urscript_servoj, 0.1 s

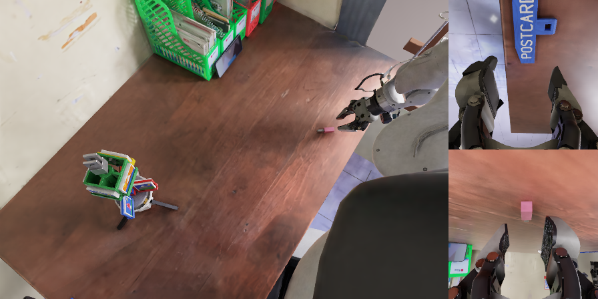R joints -34 28 -43 -96 136 12 34, 17 -538 44, 45 21 -87, -43 90 0, 37. L joints 12 -61 -2 -57 4 15 -71, 512 237 77, 1 0 -100, -21 -98 0, 52. Camera 229 -14 903, 12 -34 -93, -94 -34 0
servoj([-0.5993, 0.4800, -0.7498, -1.6723, 2.3733, 0.2126, 0.5865]) # right
rq_move(177) # right
servoj([0.2008, -1.0693, -0.0297, -1.0001, 0.0738, 0.2697, -1.2410]) # left
rq_move(145) # left

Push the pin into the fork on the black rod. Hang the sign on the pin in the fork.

servoj([-0.5747, 0.4390, -0.7785, -1.6656, 2.3977, 0.1866, 0.5749]) # right
rq_move(178) # right
servoj([0.1813, -1.0753, 0.0365, -0.9887, 0.0200, 0.2642, -1.2031]) # left
rq_move(146) # left
